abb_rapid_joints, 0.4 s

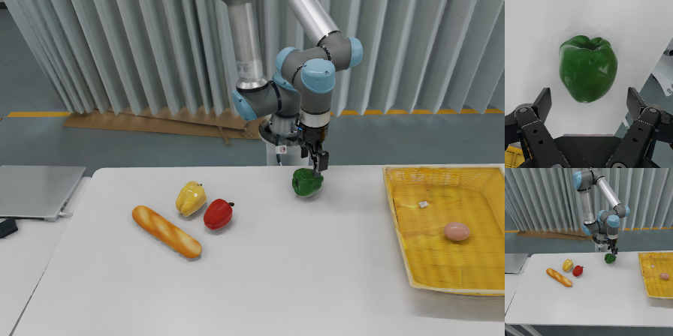R joints 150 -78 -125 -67 90 96, 304 258 103, 0 0 -100, -59 -80 0, 80. Camera 969 579 824, -55 -45 -70, -58 81 -6
MoveAbsJ [150.1,-78.1,-124.5,-67.0,89.6,96.4], vmax, fine, tool0;
g_MoveTo 79.9;

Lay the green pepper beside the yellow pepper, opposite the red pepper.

MoveAbsJ [150.1,-81.9,-129.6,-58.1,89.5,96.4], vmax, fine, tool0;
g_MoveTo 88.8;
